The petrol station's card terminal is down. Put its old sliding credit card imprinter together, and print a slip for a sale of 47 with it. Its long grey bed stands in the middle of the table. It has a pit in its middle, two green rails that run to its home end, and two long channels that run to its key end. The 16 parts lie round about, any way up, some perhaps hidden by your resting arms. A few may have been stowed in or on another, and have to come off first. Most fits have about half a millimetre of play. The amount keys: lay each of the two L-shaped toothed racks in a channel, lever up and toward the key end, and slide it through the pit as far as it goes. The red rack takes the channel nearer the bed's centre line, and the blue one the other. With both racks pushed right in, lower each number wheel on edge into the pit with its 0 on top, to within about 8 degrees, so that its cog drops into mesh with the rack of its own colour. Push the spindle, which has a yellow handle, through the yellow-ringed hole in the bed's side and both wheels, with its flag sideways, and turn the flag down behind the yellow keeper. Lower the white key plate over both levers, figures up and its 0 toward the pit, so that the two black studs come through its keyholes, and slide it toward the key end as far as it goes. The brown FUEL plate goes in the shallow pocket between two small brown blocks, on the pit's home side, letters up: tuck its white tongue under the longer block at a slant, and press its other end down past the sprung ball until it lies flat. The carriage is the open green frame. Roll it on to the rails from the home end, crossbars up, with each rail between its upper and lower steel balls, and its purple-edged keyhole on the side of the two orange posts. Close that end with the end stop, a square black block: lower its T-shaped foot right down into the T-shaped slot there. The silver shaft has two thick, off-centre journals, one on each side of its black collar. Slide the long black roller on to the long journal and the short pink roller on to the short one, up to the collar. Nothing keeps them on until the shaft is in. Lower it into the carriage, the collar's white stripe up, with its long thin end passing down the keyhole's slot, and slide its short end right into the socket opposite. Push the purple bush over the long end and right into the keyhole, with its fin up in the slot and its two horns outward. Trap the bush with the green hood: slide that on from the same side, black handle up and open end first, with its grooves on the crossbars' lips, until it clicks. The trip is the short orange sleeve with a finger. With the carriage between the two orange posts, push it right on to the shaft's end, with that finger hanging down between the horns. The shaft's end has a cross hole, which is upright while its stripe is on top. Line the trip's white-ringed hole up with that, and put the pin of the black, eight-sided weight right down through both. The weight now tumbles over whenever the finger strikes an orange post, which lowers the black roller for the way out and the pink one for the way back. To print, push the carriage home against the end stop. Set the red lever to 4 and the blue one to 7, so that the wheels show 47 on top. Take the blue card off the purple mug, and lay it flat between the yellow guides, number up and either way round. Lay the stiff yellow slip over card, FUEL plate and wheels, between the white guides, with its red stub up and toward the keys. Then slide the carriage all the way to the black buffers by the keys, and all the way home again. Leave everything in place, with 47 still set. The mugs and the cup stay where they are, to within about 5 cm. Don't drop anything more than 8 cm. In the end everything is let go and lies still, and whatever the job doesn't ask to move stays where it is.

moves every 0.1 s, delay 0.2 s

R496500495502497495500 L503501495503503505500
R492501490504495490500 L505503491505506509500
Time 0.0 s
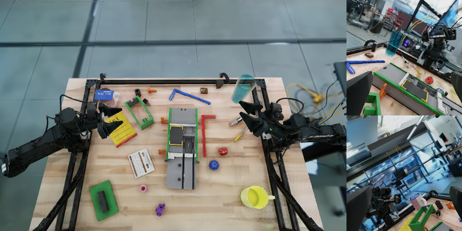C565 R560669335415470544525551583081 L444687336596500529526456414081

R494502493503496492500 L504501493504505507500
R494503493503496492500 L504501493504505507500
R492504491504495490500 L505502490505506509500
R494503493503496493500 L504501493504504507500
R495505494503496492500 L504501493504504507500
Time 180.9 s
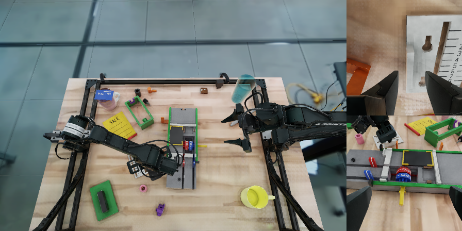C565 R547689318415553499499499600081 L469730300489597524408500460027

L499505502
L499505502
L499505501
L499505501
L500505501
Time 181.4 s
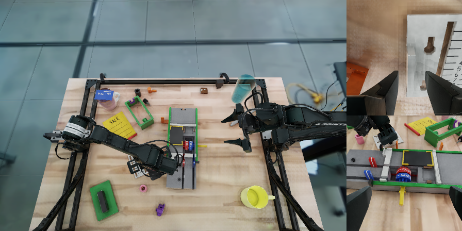C565 R547689318415553499499499600081 L469732300489597524408499460027

L499506501
L499506501
L499505501
L500502500500499500473
L499501501500499500473
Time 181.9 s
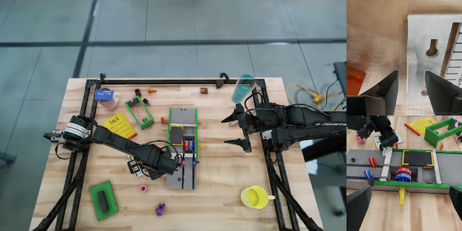C565 R547689318415553499499499600081 L468734301489597524408499460027

L500500501500500500484
L500500500500500500494
L499500500500500500494
L500500500500500500494
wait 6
L493488501
L487476502
L480461503
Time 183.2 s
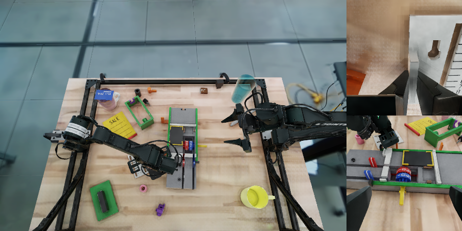C565 R547689318415553499499499600081 L468733301490597523408500460007

L475452504
L473447505
L473447505
L483467503
L493486501
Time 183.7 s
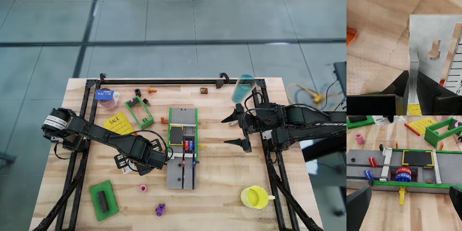C565 R547689318415553499499499600081 L457710303490597523408500460007

L499498500502480496494
L500499500504461491494
L500500499505451488494
L499500500504452489494
L499500500504453489494
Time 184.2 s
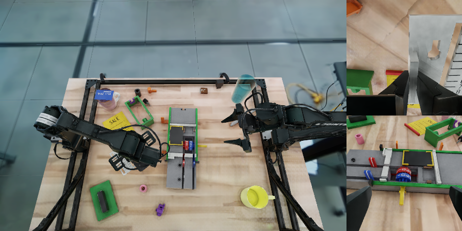C565 R547689318415553499499499600081 L456706303490597524434511426007

L499500500504452489494
L500500500504452489494
L500500500504452489494
L499500500504452489494
L499500500504451489494
